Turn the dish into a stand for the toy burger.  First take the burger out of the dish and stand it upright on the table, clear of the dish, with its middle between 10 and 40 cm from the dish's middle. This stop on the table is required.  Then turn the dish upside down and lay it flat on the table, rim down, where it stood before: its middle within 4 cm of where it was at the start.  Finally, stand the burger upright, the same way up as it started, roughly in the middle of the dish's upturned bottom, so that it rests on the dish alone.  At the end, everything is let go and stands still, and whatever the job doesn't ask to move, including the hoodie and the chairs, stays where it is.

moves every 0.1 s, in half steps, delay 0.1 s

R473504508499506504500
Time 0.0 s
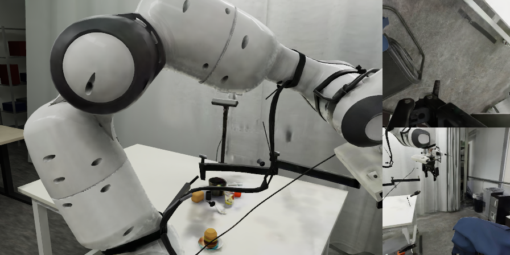C515 R602588392517595524492477597088e473507355

R445510519501512506500
R419512529501518510500
R400510535501522510500
R390506536503522510500
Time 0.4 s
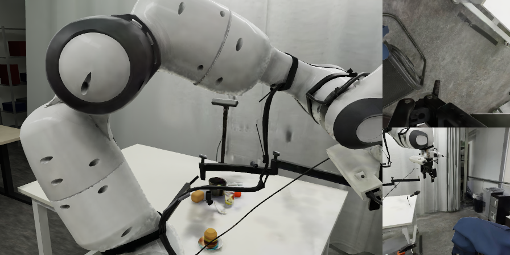C515 R597591395515596523498477597088e470507355

R412500524503518506500
R412502524503518506500
R410504526505522509500
R400508535504524513500
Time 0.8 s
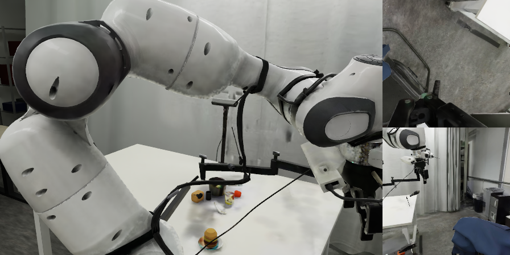C515 R585592400513597522507477597088e461510355

R420504527503518508500
R419504529503520508500
R415506531503522510500
R406510538504526513500
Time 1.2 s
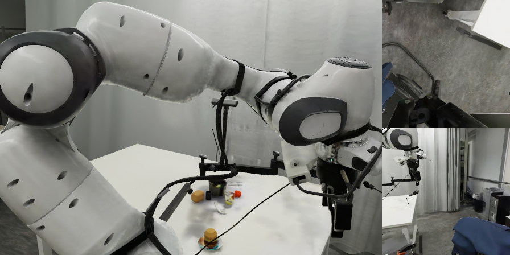C515 R574594404510597521517477596088e453513355

R423506530503520508500
R423506532503522508500
R419508535505524511500
R410512542504528513500
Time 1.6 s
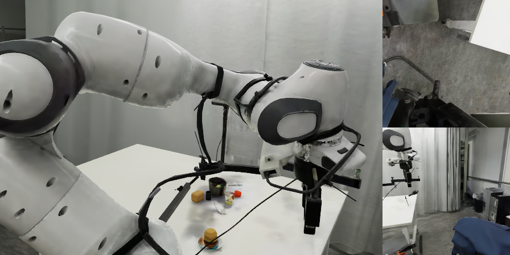C515 R564596410508597521528478593088e447516354

R427508532503520510500
R427508534503522510500
R424510538504526513500
R415514545504530515500
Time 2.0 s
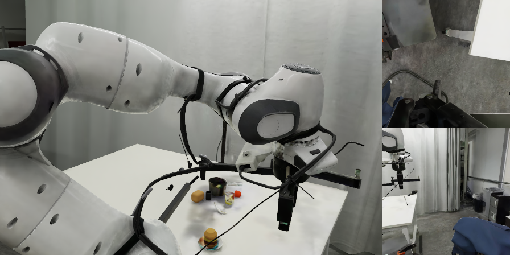C515 R554597416504598521539479590088e441519353

R431512535502524512500
R430512537502524512500
R428514543502528514500
R425518548504530517500
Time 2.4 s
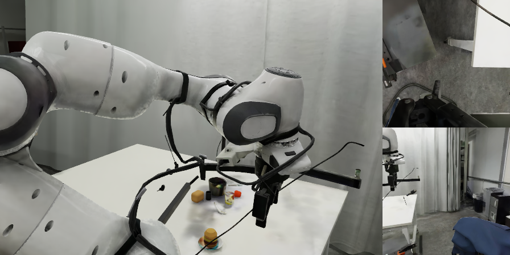C515 R544600422501598522551481584088e437522353

R422522554504534517500
R421524558504536519500
R433522549502534516500
R436526554504536519500
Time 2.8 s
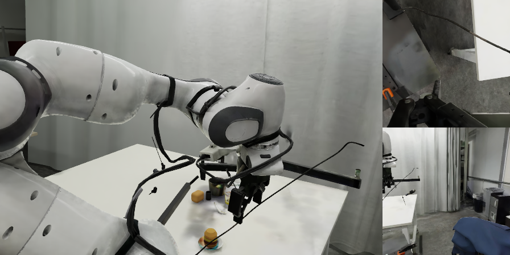C515 R535603429497597523563484576088e435524352

R438528558503538521500
R449524548504532519500
R452530554504534519500
R455536563503540523500
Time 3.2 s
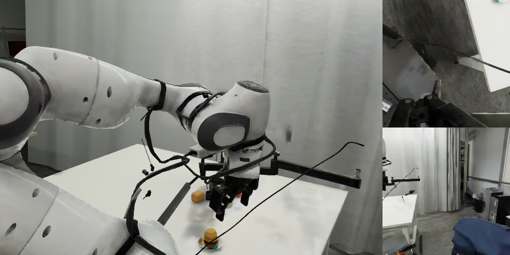C515 R526607438492597525577490563088e434525353

R467530552504532519500
R474538557504532517500
R479542568506536517500
R483540562506532515500
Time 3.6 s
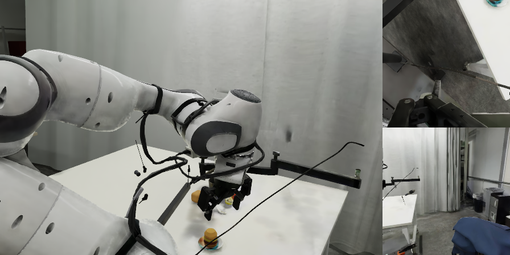C515 R520612445489596527587496549088e434524355

R489548567507532511500
R496554572509532509500e528484548
R499560579509534507500
R502548561507526505500
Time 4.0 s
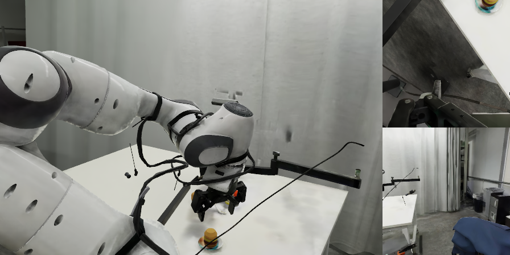C515 R517620453490594532593498535088e437522358

R508548564507526505500
R513548570509526505500
R515558581511530508500
R511544566509522507500
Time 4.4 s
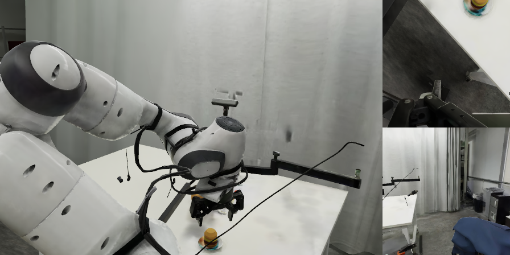C515 R518628461494593535597497523088e440521365

R513546570513522510500
R514548577517522508500
R517558583521524509500
R511546568517516508500e603470560
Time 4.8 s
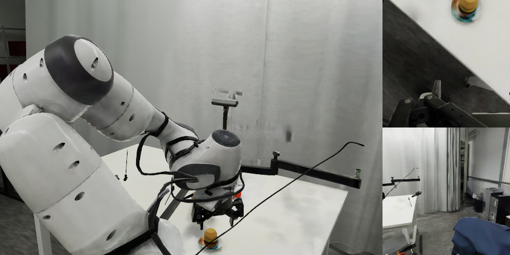C515 R520637468498592540599497512088e448518373

R513544570519514509500e600480566
R516542579521516509500
R518550587521518507500
R517536569518514504500
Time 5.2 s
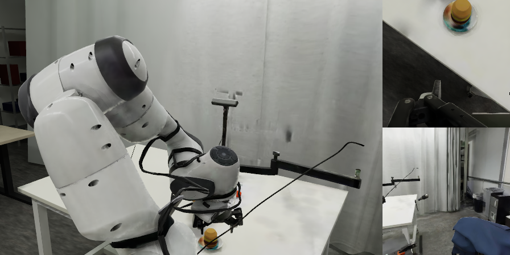C515 R521646477500589546600499503088e457517384

R519538571516502500500
R518546575516494498500
R517558585518486498500
R519552567514488498500
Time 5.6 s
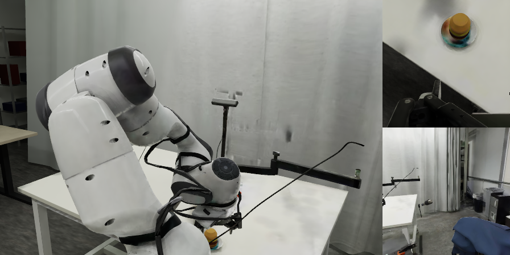C515 R521652485498584554600502501088e459522394

R521556569514486498500
R516558577514484498500
R511560586516484498500
R512552574514486498500
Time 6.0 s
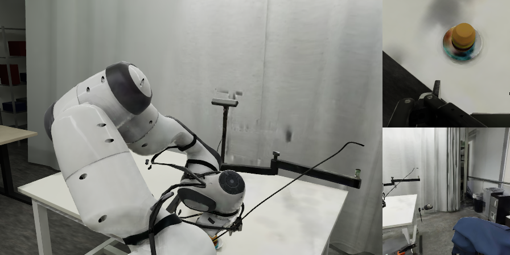C515 R522659494494580559600502508088e456530404

R511548568512488498500
R508540562510490499500
R506534559510490499500
R505528553510492499500
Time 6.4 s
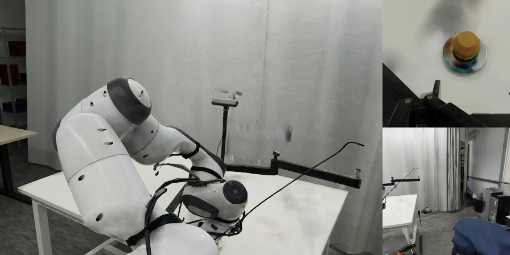C515 R522665502491578562599501514088e455539411

R506524547510492499500
R505520541508494501500
R505518537508494501500
R505516535508496501500
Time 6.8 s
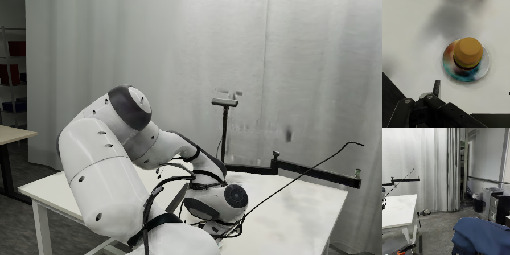C515 R522668506489577563599500517088e455543414

R505516535508496501500
R503516535508496501500
R504512529508496501500
R505508523506496501500
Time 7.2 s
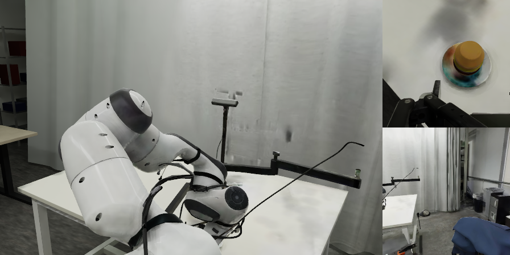C515 R521670509488576564598500519088e455545416

R506506519506498503500
R506504517506498503500
R506502517506498503500
R506502517506498503500
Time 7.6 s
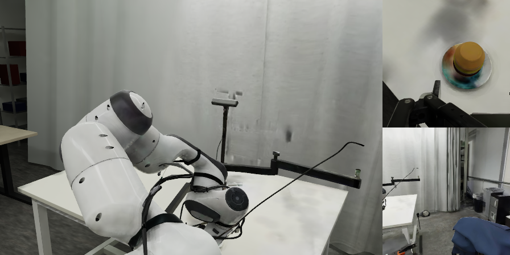C515 R521670509487575565598500520088e455546417

R504502515
R503504508
R501502504
hold
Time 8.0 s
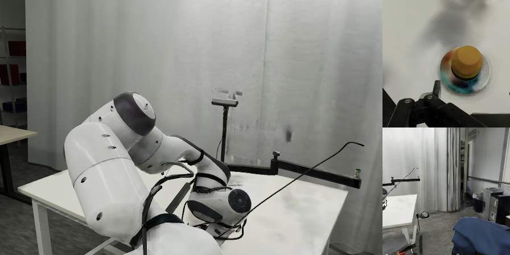C515 R522671511486574566598500520088e457547418

hold
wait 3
R496518514514494502500
R492538529525486505500
R492552543537486509500
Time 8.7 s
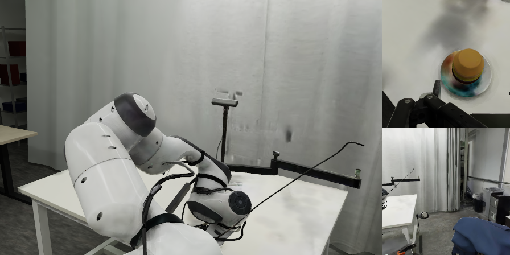C515 R521671513484571569598500522088e457549419

R497560552541488510500
R498554560543494510500
R494544562539496509500
R491532553531498508500
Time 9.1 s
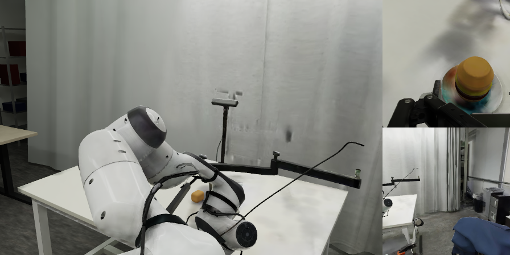C515 R519677519477555580596501527088e462556425

R490520541518498504500
R492512531508498501500e529510512
R493502523e529492506
R496496518
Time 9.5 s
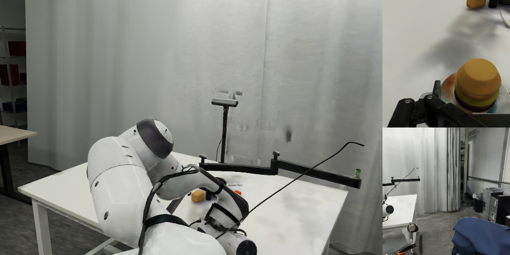C515 R518682525475543587596500528088e465564429

R501494508
R501494504
R498494500496502499460
R496496499496500499460
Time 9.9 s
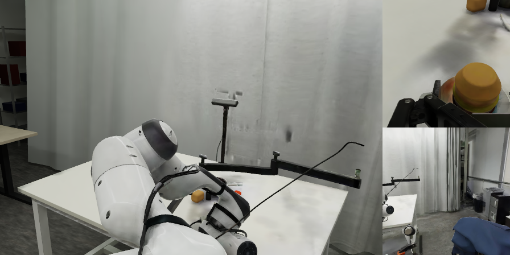C515 R518682527475542587596499528086e468564429

R494494499498500502460
R496494497498500502460
R501496496498500502460
R501498496498500500460
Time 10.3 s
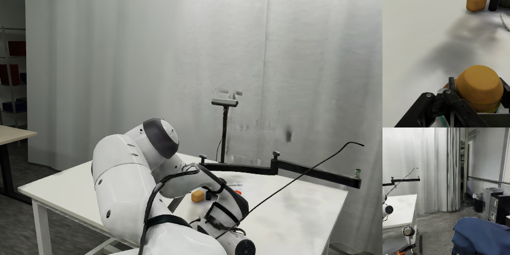C515 R518682528475543587596500528052e468563429

R501500496498498500460
R499502496500498500460
R499502496500500500460
hold
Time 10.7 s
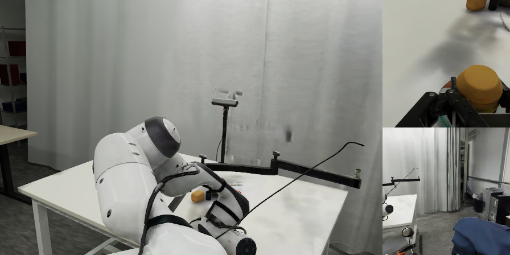C515 R518681527475543587596500528050e469562429

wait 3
R498488500
R498476500
R498462500
R498450500e506454485
R498460498e506460487
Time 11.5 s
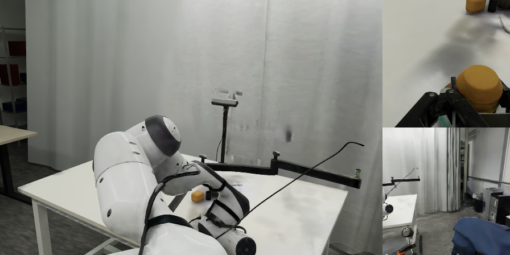C515 R518679528475543587596500528050e469561429

R499472496
R501484494
R501494494
R501500494
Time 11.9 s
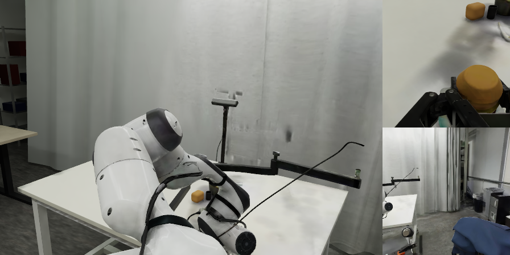C515 R518675528475542587596500528050e470557427

hold
hold
hold
hold
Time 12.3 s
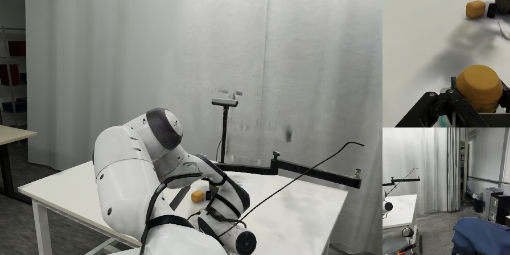C515 R518675527475543587596500528050e470556427

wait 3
R531502508500506500490
R561502514500512500490
R568502517500514500490
R583504525502518502490
R593506531501520504490
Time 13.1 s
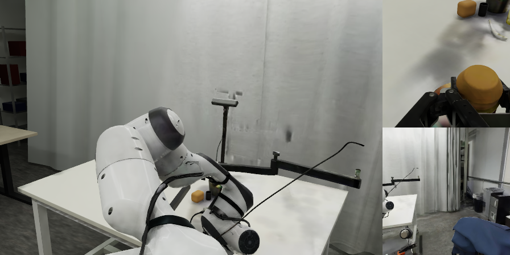C515 R524675527479544587597499524050e472556427

R581510531501520504490e538528517
R586516534501520504490e540534520
R588520536501522504490
R578522535501520504490
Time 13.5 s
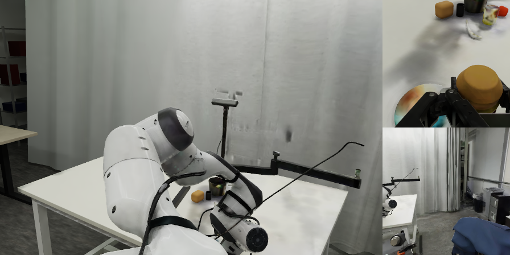C515 R536673529487544589599499516050e477556428

R572526534503520505490
R562530533503518505490
R554534532501516504490e532544516
R541532528501512504490e532538514
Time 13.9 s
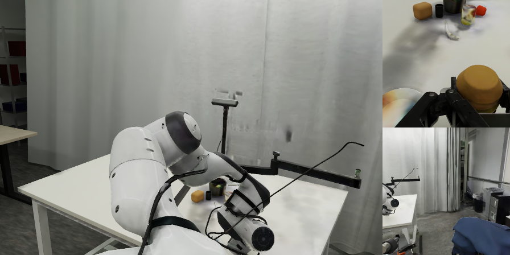C515 R547673531494544590600498508050e481559430

R529536526503510505490
R519538523504506503490
R513542520504504503490
R510544517e523538511
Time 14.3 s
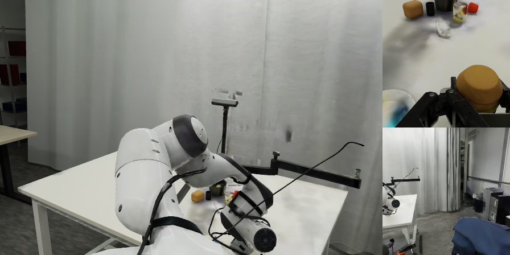C515 R550676532496544590600500505050e485560430

R508540517e523534511
R510536517
R510534515
R510532515
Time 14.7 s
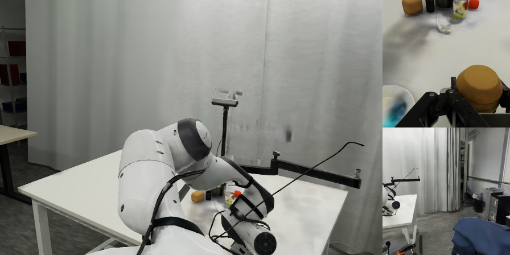C515 R550679532495544590600500505050e487562431

R508530515
R506528515
R508524515
R508522515502504500539
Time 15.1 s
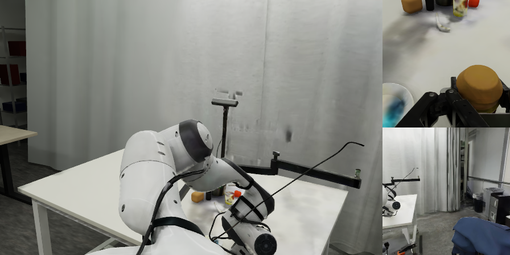C515 R550680532495544590600500505050e487563431

R508520515504504501539
R508520515504504501539
R507520511502504500531
R505518507500502500521
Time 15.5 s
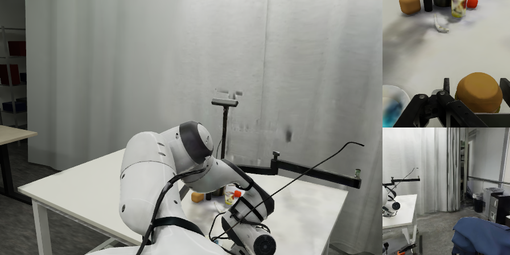C515 R551681533496543590600500504071e488564432

R503510505500502500512
hold
R500496502
R498494500
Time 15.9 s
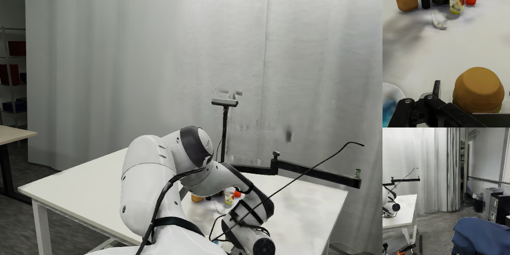C515 R551684534497543590600500503088e488567432

R498494498
R498496498
R498496498
R498496498
R498496498
R498496498
R498496498
R498496498
R498496498
R498496498
R499498496
R499498496
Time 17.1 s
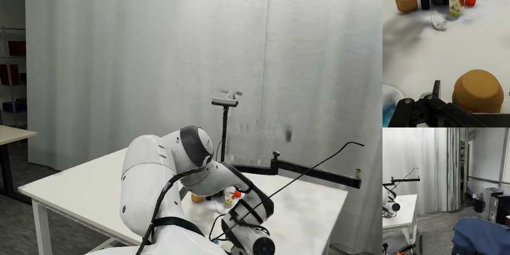C515 R552683535497543590600500503088e488567432

R497500495
R496500497
hold
hold
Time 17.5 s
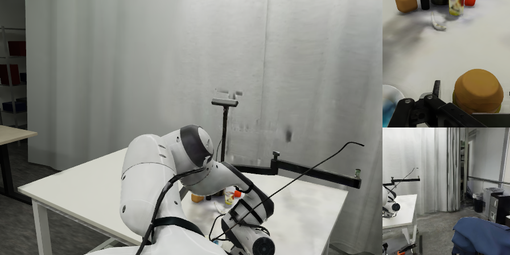C515 R551683534498543590600500503088e488566432

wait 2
R500488472
R502476444
R500472437
R496462425
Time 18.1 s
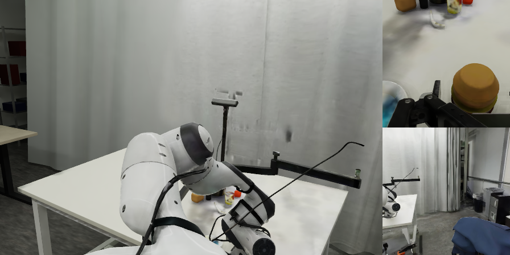C515 R552682530499544590600501501088e488564432

R493456418502494498500
R489462432500494498500
R477472446496500512486e505444476
R467480463493506525486e505448476
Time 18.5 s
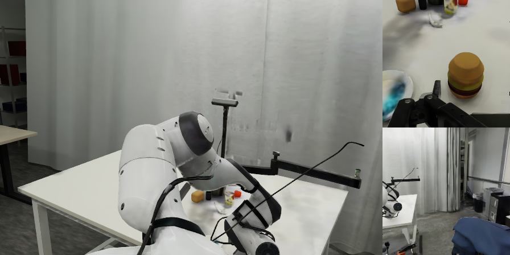C515 R553678520500544590600502499086e488557429

R457488474489510539475
R459496478486514546485
R462498483485518548472
R466500483485520548482
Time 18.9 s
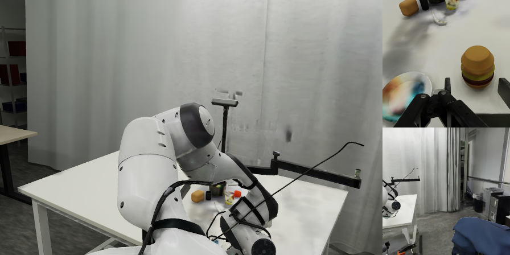C515 R547677517498548588598520492060e488550426

R470502484485520550476e498478488
R470502482483520550485e495482491
R472504482483520550476
R468506482483520548486
